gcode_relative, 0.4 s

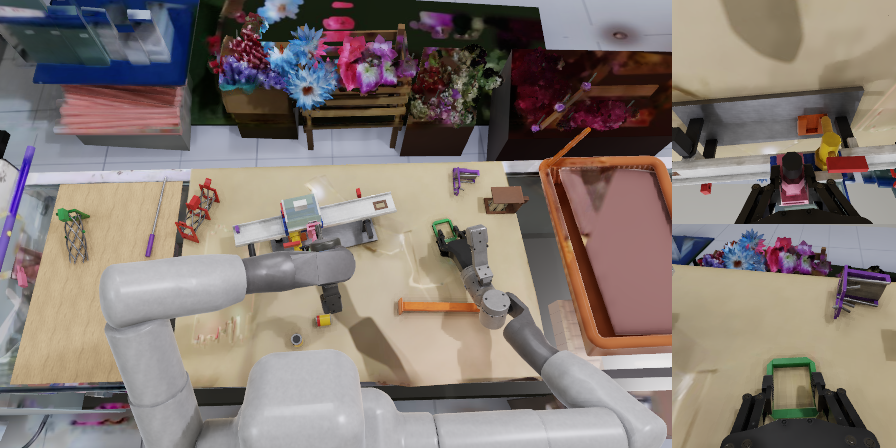R 485 -346 33, 91 19 -38, 21 -98 2, 36. L 421 -4 133, 45 10 -89, -20 98 1, 22. Camera 41 -40 1125, 40 -1 -92, -3 -100 -1

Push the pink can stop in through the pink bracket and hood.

T1 G91 G1 X0.0 Y0.0 Z0.0 A0.0 B0.0 C0.0 S35.9
T2 G91 G1 X3.4 Y0.5 Z0.0 A0.0 B0.0 C0.0 S0.0
